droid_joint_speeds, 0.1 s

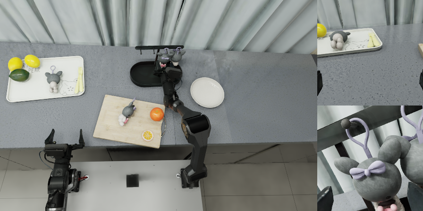R joints 17 117 -67 14 -50 13, 545 -157 115, 99 11 3, 11 -93 -35, 74. L joints 0 0 2 5 9 -3, 182 289 71, 99 4 -11, 3 -100 -7, 106. Camera -122 -1 984, 43 -12 -89, -4 -99 12

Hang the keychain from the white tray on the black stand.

[0.00, 0.01, -0.01, 0.00, -0.01, 0.00, 0.30, 0.00, 0.00, 0.00, 0.00, 0.00, 0.00, 0.00]
